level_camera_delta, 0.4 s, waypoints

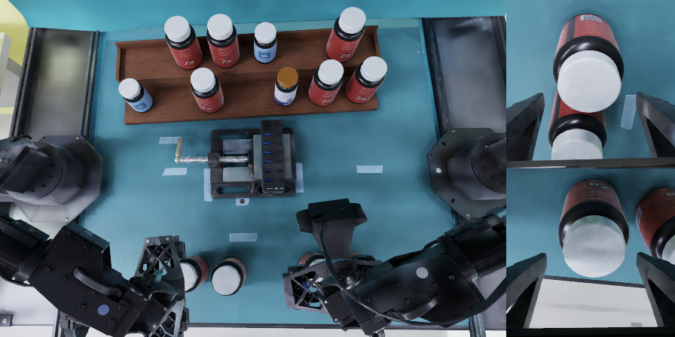R 107 540 -67, 1 100 0, 99 -1 14, 65. L -147 542 -75, -1 100 1, -9 -1 100, 66. Camera 676, -3 97 22, 100 3 0

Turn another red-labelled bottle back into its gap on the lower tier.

R502521499500500500501 L499522499500500500501
